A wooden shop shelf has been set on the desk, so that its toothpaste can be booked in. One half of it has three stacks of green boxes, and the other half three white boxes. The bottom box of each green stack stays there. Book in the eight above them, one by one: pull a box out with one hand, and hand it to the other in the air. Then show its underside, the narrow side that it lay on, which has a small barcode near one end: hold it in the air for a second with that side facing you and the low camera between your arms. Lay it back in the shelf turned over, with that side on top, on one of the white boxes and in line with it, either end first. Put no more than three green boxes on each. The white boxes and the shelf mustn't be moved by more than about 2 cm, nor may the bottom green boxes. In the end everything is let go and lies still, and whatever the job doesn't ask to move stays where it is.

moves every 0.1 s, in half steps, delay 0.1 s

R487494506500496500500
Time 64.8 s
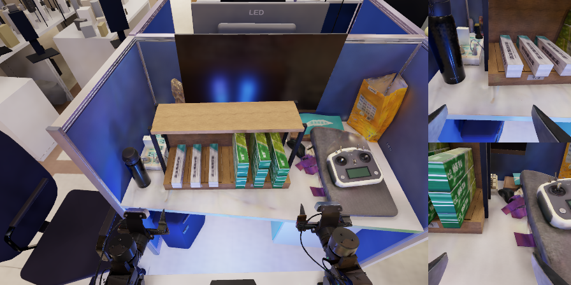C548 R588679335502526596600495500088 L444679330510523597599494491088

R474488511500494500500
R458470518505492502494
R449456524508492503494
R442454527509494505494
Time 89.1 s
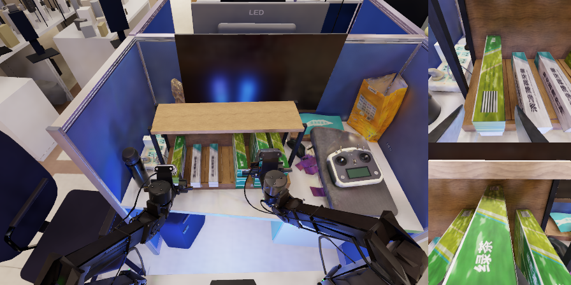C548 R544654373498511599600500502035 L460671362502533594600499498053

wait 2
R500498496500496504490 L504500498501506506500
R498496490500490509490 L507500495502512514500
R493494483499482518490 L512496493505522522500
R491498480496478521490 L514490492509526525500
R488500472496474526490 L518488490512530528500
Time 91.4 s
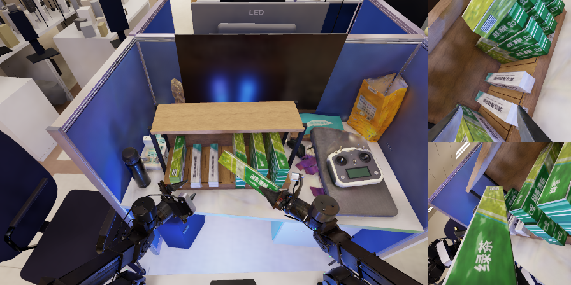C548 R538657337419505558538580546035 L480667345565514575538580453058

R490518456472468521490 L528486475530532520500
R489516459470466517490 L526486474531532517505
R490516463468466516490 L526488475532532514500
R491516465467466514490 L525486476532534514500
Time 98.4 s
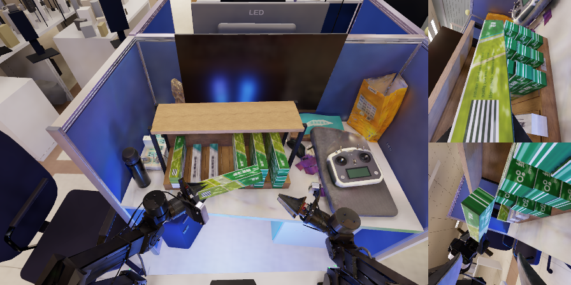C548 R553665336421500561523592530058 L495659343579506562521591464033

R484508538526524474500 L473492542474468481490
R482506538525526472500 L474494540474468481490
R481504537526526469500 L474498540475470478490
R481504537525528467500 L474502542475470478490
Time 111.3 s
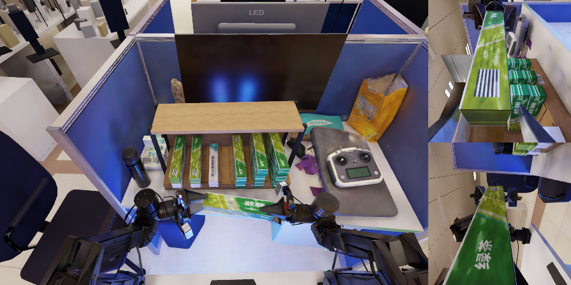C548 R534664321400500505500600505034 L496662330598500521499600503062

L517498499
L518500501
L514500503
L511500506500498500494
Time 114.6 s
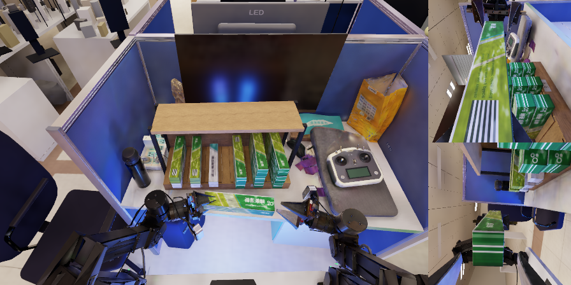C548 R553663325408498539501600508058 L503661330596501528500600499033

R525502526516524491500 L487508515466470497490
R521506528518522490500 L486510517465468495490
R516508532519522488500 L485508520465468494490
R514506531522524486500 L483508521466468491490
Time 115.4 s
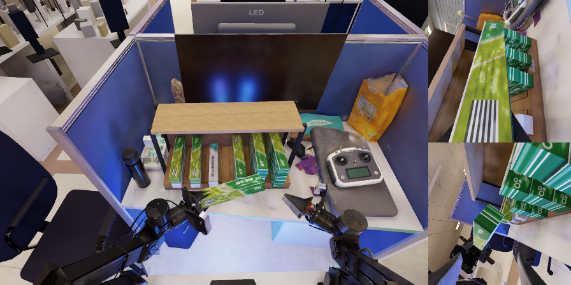C548 R558665336422500562523593530058 L497663337578511561516591462033

R497510534525524472500 L487498536471468482490
R495508535527524471500 L490496537472468481490
R493508534526526469500 L492498541473468479490
R493504534525528467500 L494500542475468478490
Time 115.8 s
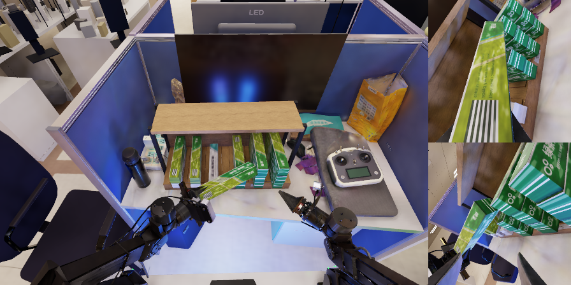C548 R556667341431503572543582538058 L496664343566516574534581452033

R493504534524528465500 L496502545476468475490
R495506533522528466500 L497500547478468475490
R494506531520530465500 L497500549480466474490
R491500530522530464500 L500498550482466473490
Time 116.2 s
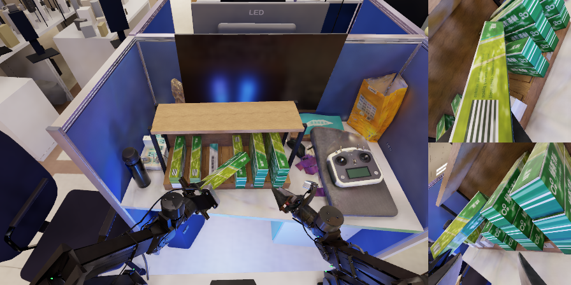C548 R553669346444507582565565539058 L495666351552522583554567449033

R493498529520530465500 L501500548484466472490
R492496527517530464500 L503502547485466471490
R493494525515530465500 L502506545487466471490
R494498522515532465500 L503508542486466469490
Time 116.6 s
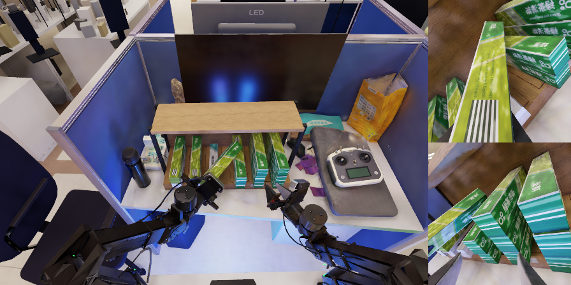C548 R550669351460509591583545532058 L496669359537525590573552456033

R493500518512530467500 L503512538486466469490
R495494518512530467500 L501516532485466470490
R494494516509528470500 L499520527483466470490
R495498513507528471500 L500520524485468470490
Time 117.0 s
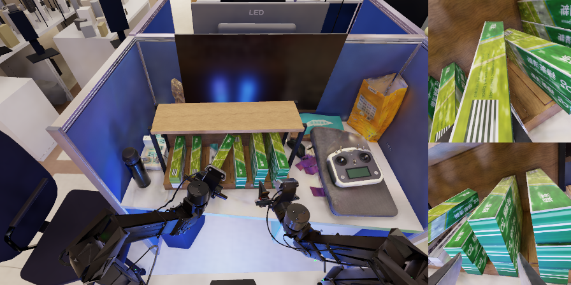C548 R547670354478511597595524519058 L497672365522529593589533469033

R499496507505518482500 L500512515491478480490
R501496506504516485500 L498512512494478481490
R497498508504516483500 L500510511493476479490
R498498505503514486500 L498508510494480481490
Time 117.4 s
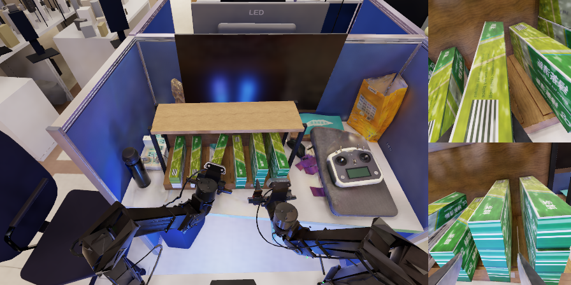C548 R546670355489511599599511510058 L498675368513532594596519480033

R499498503502514488500 L495508509495480483490
R497498503502514488500 L497510508494478481490
R499502503500510489500 L496510506495480485490
R501502502500510489500 L496510506496482486490
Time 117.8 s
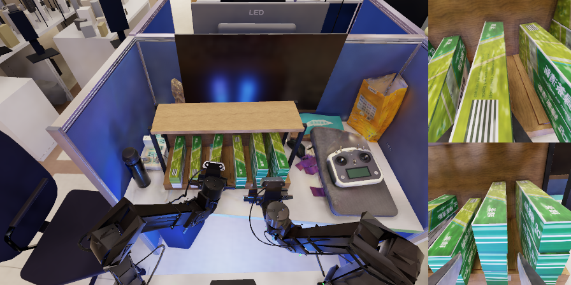C548 R545670356497511599600504503058 L498677369506535594599507491033

R498502501500510491500 L495510509496480486490
R500502500501506493500 L496506506498486490490
L494504502499492498490
R502498499 L494500501
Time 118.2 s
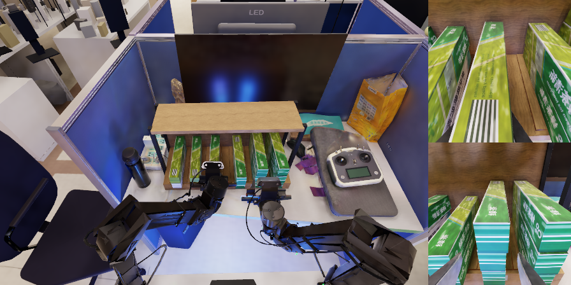C548 R544670356500511599600500500058 L498679370502536593600500497033

R504498498 L494498501
L494498501
L494498501
L496498502
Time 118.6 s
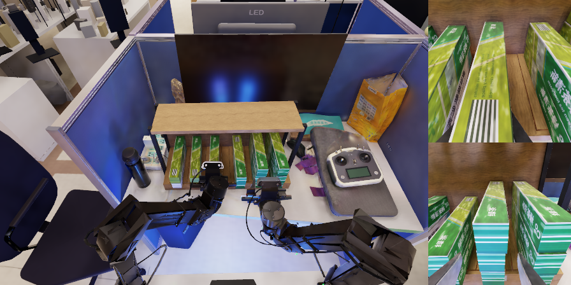C548 R545670356501510599600499499058 L498679370501536593600501499033

hold
hold
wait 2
R501500517 L500504504
R501502532 L502510510501498497490
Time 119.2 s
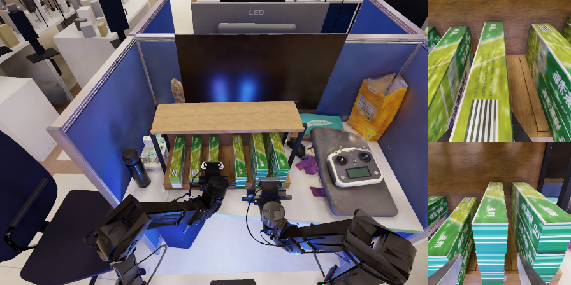C548 R545670357501510599600500499058 L498679370500536593600501499033

R497502549 L500514511
R496502556 L500512511
R495500554 L501508506
R495500550 L502508504
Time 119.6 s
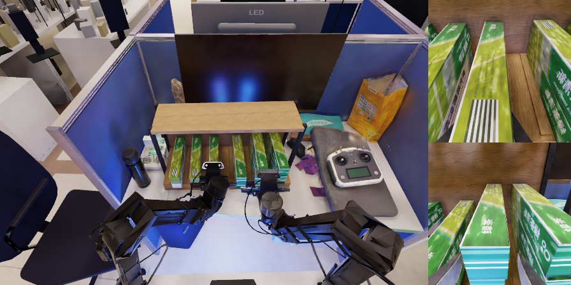C548 R545670367502510599600500498058 L498681372500535594600501500033

R496502537500498500493 L500508500501500497521
R496504526498496501493 L500508500501502497521
R496504515498498501469 L500506500500502500517
R496502511500498500472 L498510496
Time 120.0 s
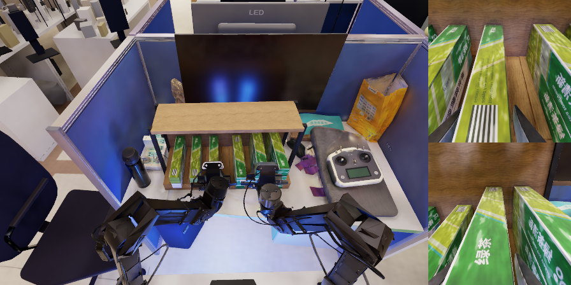C548 R545669372501510600600500499040 L498680372500533594600499501053

R498506505499498498485 L499508487
R499504503497498499491 L498502481
R498498501497498499491 L500484470
R498492501497498499492 L498474466
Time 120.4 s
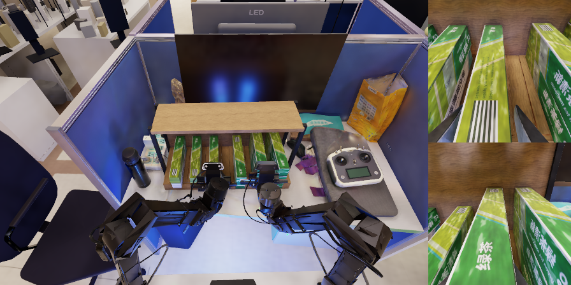C548 R545669372501510600600500499033 L498679370500533594600500500053

R498494501 L498484475
R498490501 L498490479
R497486499 L498492481
R497484499 L498488481
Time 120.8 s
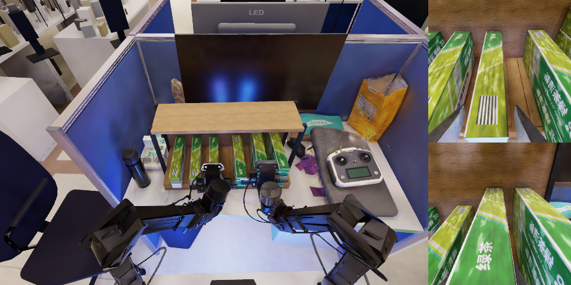C548 R545669372501511599600499499033 L499674366500533594600500500053

R497484499 L498490486
R498484501 L499492487
R498484501 L500494489
R497482499 L500492489
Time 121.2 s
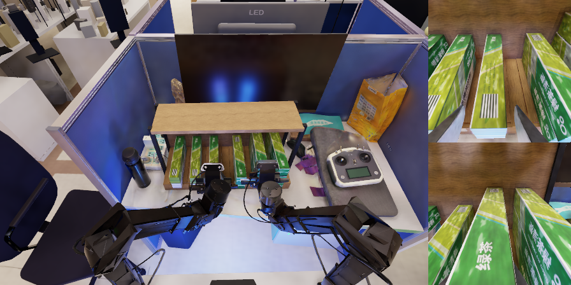C548 R545668371500512599600498500033 L498672364500534594600500500053

R497480499 L500492489
R498480501504500505490 L499494492
R501484502504502505490 L498500494
R499484503504502505490 L498502496
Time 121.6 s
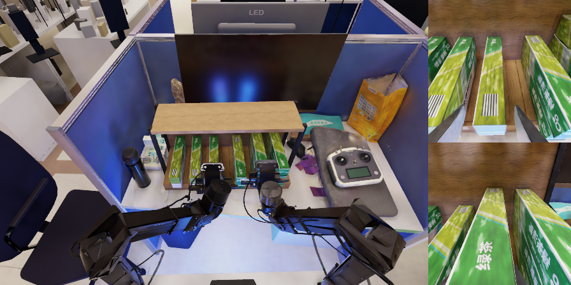C548 R545667371500512599600498500033 L498670363500534594600500500053

R499484503504502505490 L501504497
R499484503504500505490 L501504497
R499484503504500505490 L501504497
R499488503 L499504498
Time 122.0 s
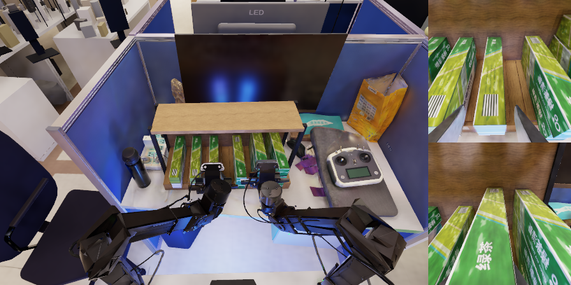C548 R545667371501512599600498500033 L498670362500534594600500500053

R499492503
R501494502
R501496502
hold
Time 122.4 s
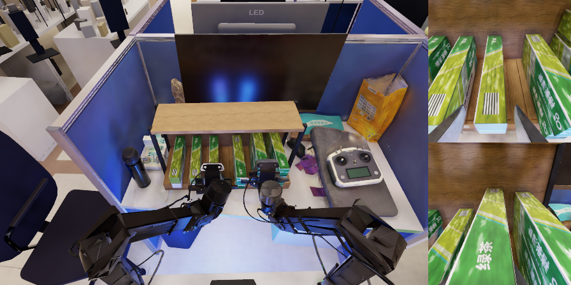C548 R545666371501511599600499499033 L498670362500534594600501500053

hold
hold
hold
R498498494500494504490 L499500498501506506500
R498498490500490511490 L500500496501514513500
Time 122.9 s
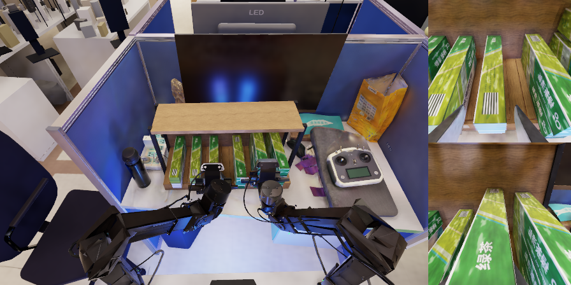C548 R545665371500511599600501500033 L498670362501535594600501499053

R497502482498484516490 L499498492505522522500
R495504478498480520490 L500494491507528527500
R493502473496474526490 L500492491511530530500
R493502468495472528490 L502492488512532532500
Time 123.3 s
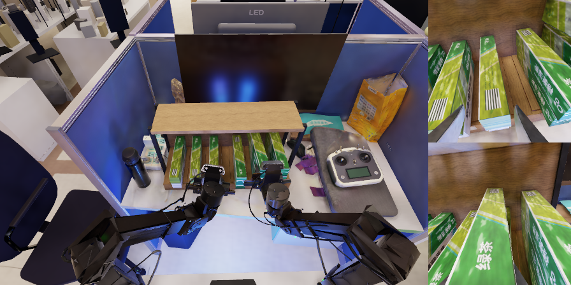C548 R544664367486510599598514512033 L498670360511533594597516483053

R491502465493468529490 L498492486514534531500
R490506461491468530490 L498490486515534530500
R490506456489466531490 L499490483519532529500
R492508456487468530490 L498490481519532529500
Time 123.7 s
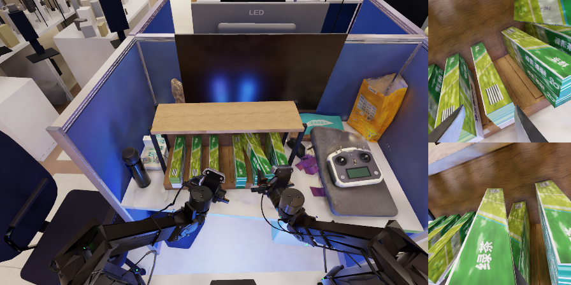C548 R543664360466509594589534529033 L496669357524529593587535466053

R489508455486466528490 L497490482521532528500
R490510452484466529490 L496490480523534527500
R489510450483466527490 L497490477525534526505
R491508449481466528490 L499488477525534526505
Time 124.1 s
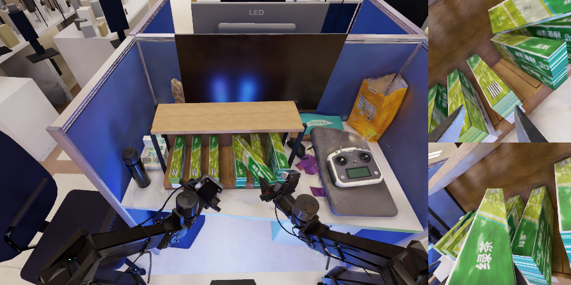C548 R543663352446507584573553542033 L494668353539523589572554455055

R492508451481466526490 L499488477526534526500
R492510451478466525490 L498492475526534524500
R489510450477464523490 L499492472527532523500
R491510449477464523490 L499490472529532522500
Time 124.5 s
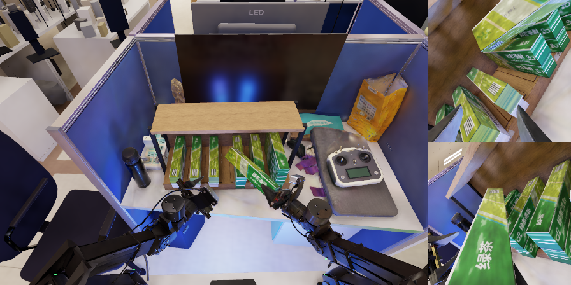C548 R542663343429505571553569549033 L493667349553517583553570452057

R492510451475464522490 L499490472529534522500
R492508451475466522490 L498492470528534520500
R491504454474466520490 L500492470530534520500
R492504456473466518490 L500494470530534520500
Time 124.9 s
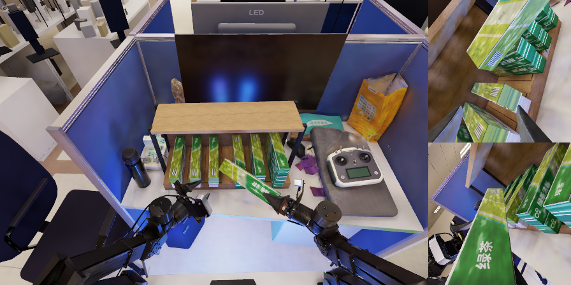C548 R541663335416503554532583546033 L491666344567512573534583456057

R491504458472466516490 L500492470532534519505
R491504458470466515490 L500492470531534517505
R490504463467466514490 L502494469533534516500
R489504465466466512490 L502494469532534514500
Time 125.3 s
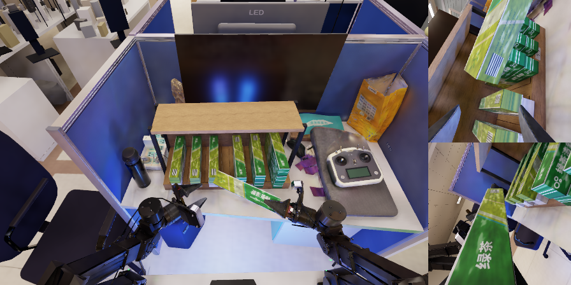C548 R540663328406501535514593535033 L490664339580507560517593467062

R487502471468470512490 L502494471532534514500
R489504474469472509490 L503494472532532512500
R493504483478482505490 L503496481523524508500
R492504486481484502490 L502494484522522506500
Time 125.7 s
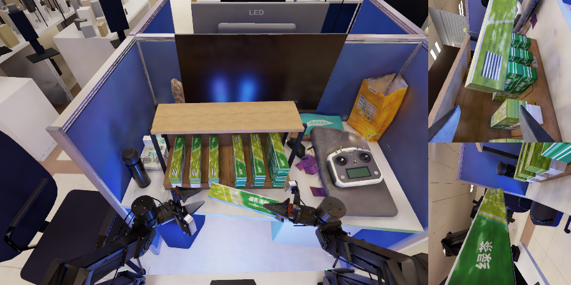C548 R538662324402500519504598521033 L490663335589503546506598481062

R489508490479484502490 L502494484522522506500
R490512491478486501490 L504496483520520506500
R488510488481486502490 L503496486519520505500
R487510490481486502490 L501498487519520505500
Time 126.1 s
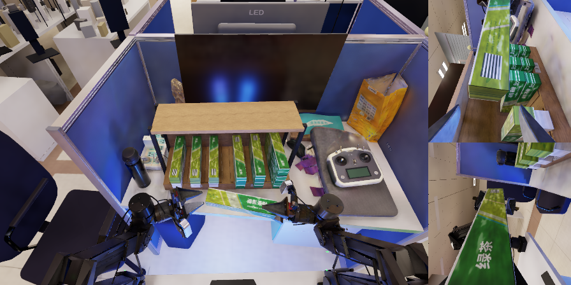C548 R536663323401499511501599512033 L490662333594501535502600493062

R492510492487490499490 L502498490514514503500
R496506495493496499490 L501500493507508501500
R498508496495498498490
R499510498495500498490
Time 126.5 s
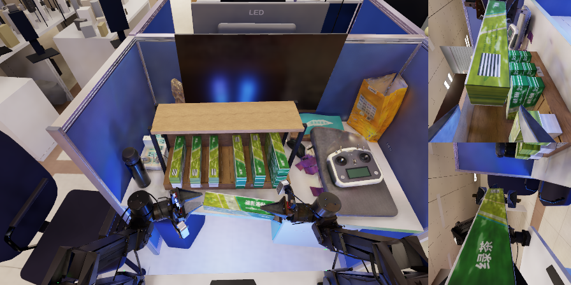C548 R535663322400499507500600508033 L490661332595500530500600498062

R499510498
R499510498
R499508498
R500506500
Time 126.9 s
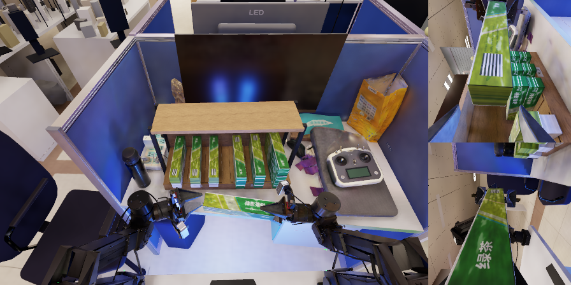C548 R535663321400500507500600507033 L490662332596500529500600498062

R500504500
hold
hold
hold
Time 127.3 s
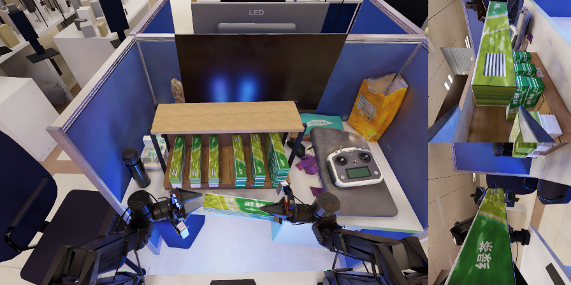C548 R535664321400500507501600506034 L490662332596500529500600499062

hold
L515502495506506499500
L529504492511512500500
L535502489513512501500
L533500490512510502500
L520500496507504501500
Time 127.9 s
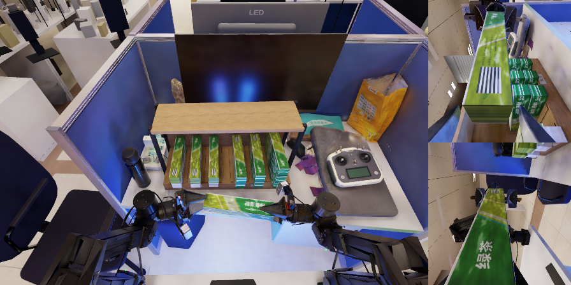C548 R535664321400500507501600506034 L496662330598499521500600505062

L518500501
L522500499
L518500501
L513500501500498500495
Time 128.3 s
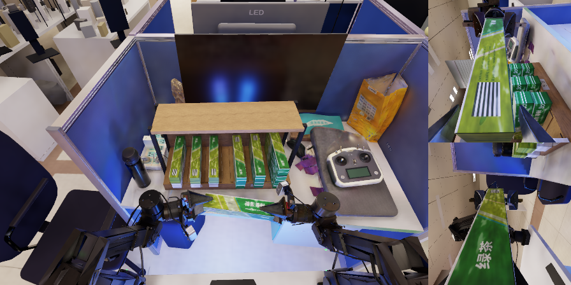C548 R535664321400500507501600506034 L499663329598499520500600506062

L513500501500498500495
L513500501
L514500503500498500489
L514500503500498500489
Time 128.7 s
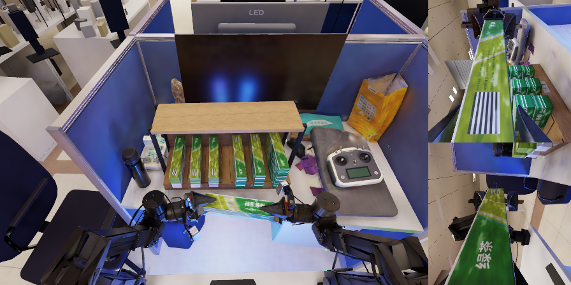C548 R535664321400500507501600506034 L502663329598499520500600506053

L510498502500498500460
L505498502500498500460
L503498501500498500464
L503498501500498500467
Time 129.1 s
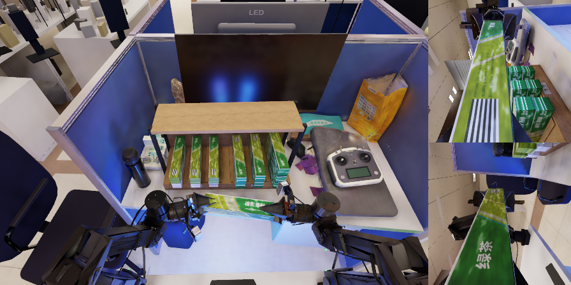C548 R535664322400500507501600506034 L503663329598499520500600506033

R500502500498500501525 L503498501500498500467
R500502500498500501525 L503500501500498500467
R499500498498500501517
L500496500
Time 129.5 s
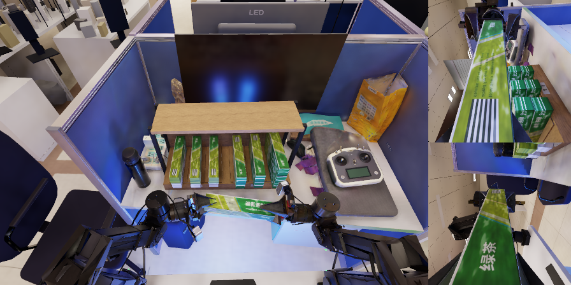C548 R535664321400500507500600507058 L503663329598500521499600505033

hold
hold
hold
hold
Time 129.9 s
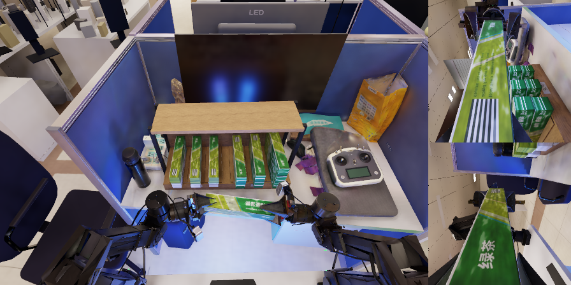C548 R535664321400500507500600506058 L503663329598500521499600506033

hold
hold
hold
R514500503500506500500
R528500505501514502500
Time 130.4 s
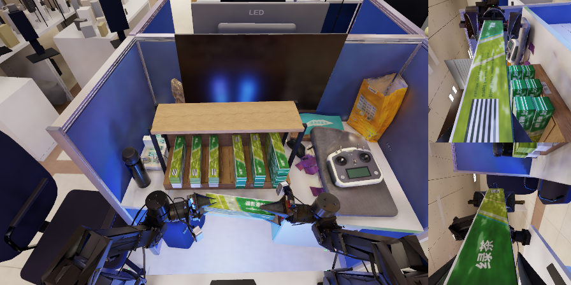C548 R536664321400500508500600506058 L503663329598499521499600506033

R545498509501522502500
R554496509501526502500
R556496508501528502500
R553498506501526502500
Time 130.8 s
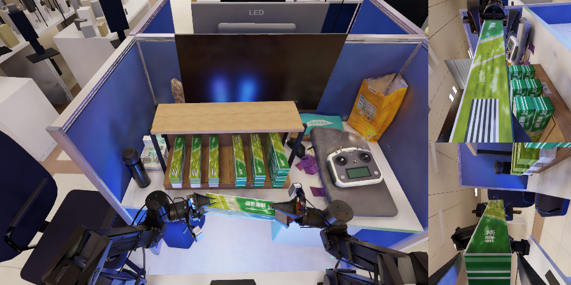C548 R545664324403499526500600506058 L503663329598499521499600506033

R548498510503524501500 L496500506493494499490
R544498511506522499500 L493502509486486497490
R537498515509522496500 L487504516477478497490
R531498517512520493500 L483506521471474498490
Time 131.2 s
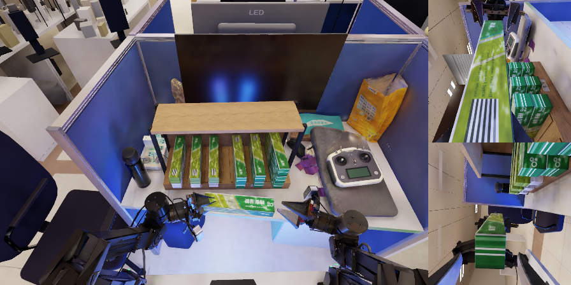C548 R554663326409497541502599510058 L502663330596500529501600500033

R529504522512520493500 L478506525467470495490
R526506526514522492500 L477508527465468494490
R522504525520522487500 L473508529464468492490
R520504526521522484500 L470508531466468491490
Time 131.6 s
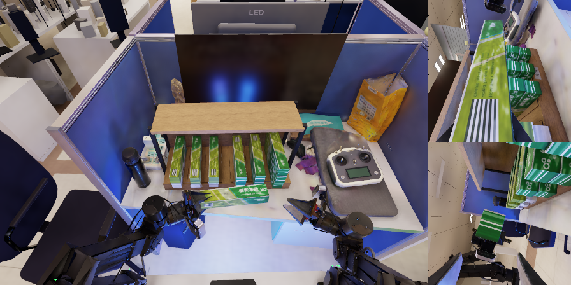C548 R559663330415498552509598519058 L498663335588504547506598481034

R516508528521522482500 L468508531467470488490
R515508529522522480500 L467506534467470488490
R511510530523522477500 L465504535468470486490
R509510531524522474500 L463502536469468485490
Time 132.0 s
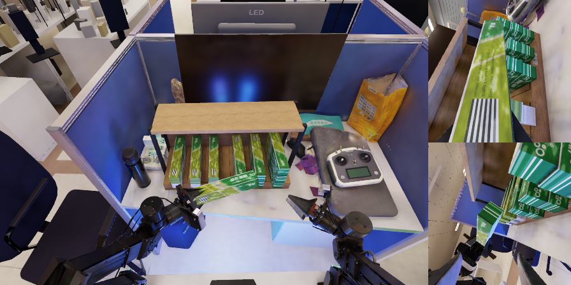C548 R561665334422500563524593529058 L492665340578510562518591463034

R507508532525522472500 L462500538471468482490
R507506532527522471500 L462498538471468482490
R507506532526522469500 L462496538472468481490
R507504532525524467500 L462496538472470481490
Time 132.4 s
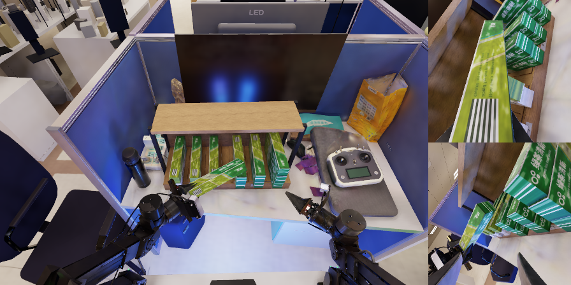C548 R562667340431502573543582538058 L485665347565515575535581453034

R505506531522526466500 L460496539473470479490
R505508531522526464500 L459496537475468478490
R507506532520526465500 L461496536477468477490
R507504532519528463500 L463496536476468475490
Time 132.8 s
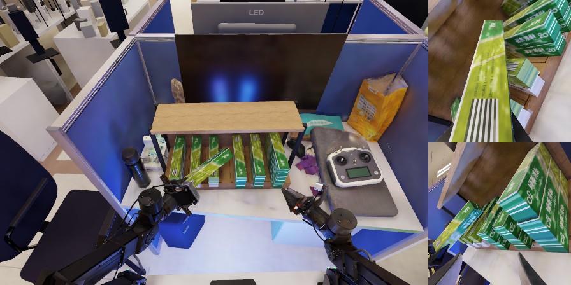C548 R562668345444505583565565540058 L477666354551522584554567450034

R506502530519528463500 L463496536478468475490
R509502526517528464500 L463496536480468474490
R509498526515528465500 L465496535480468474490
R509494525515528465500 L469494533482468473490
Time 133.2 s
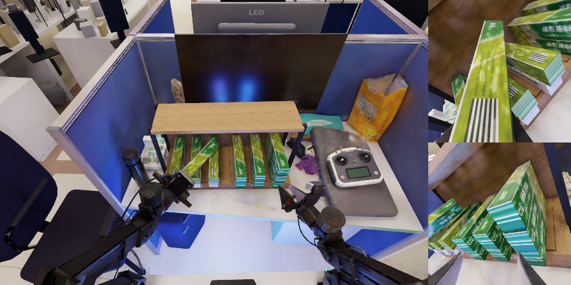C548 R562670349460509591583545533058 L471666360536528589573550455034

R509496525513528464500 L470494531484468472490
R510494522512526467500 L469496529485468471490
R509494520509524470500 L473496527486468469490
R508494518507524471500 L475496524489468470490
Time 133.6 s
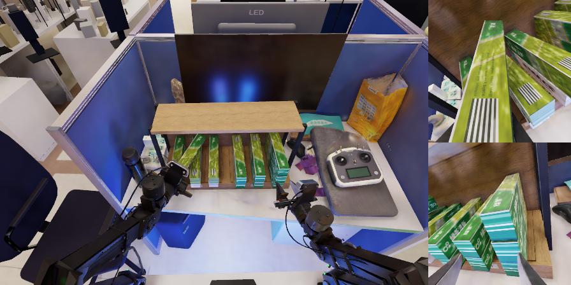C548 R563671353476510597595524521058 L466667364523533592589532467034

R506492513505516481500 L483494516494478481490
R507492510504514483500 L487494515496480480490
R504496509504514483500 L489494516495478478490
R503500507503512486500 L489492514496480480490
